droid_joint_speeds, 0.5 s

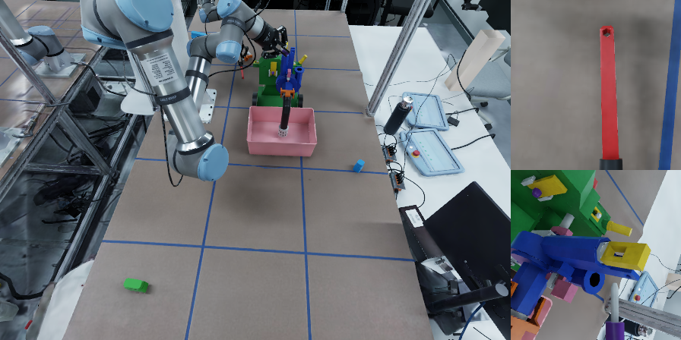R joints 36 -62 134 -88 84 -54, 484 -142 422, 65 33 -68, 56 39 73, 13. L joints -12 -76 -118 -135 -89 0, 246 352 49, 19 -20 -96, -97 -16 -16, 17. Camera 420 -1132 1012, -3 57 -82, 100 5 0

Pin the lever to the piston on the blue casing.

[0.00, 0.00, 0.00, 0.00, 0.00, 0.00, 1.00, -0.03, 0.01, -0.12, -0.18, -0.01, -0.40, 1.00]
